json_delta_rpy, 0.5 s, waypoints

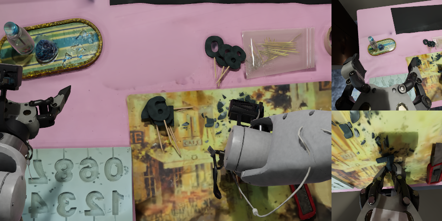R 297 -148 17, -1 0 -100, -28 -96 0, 17. L 458 228 236, 81 -16 -57, -18 -98 1, 121. Camera 218 12 1163, 18 -2 -98, -8 -100 0

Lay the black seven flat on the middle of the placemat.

{"right": {"position": {"x": 0.9, "y": 0.0, "z": 1.2}, "rotation": {"roll": 0.0, "pitch": -0.3, "yaw": 0.0}, "grip": 0.25}}
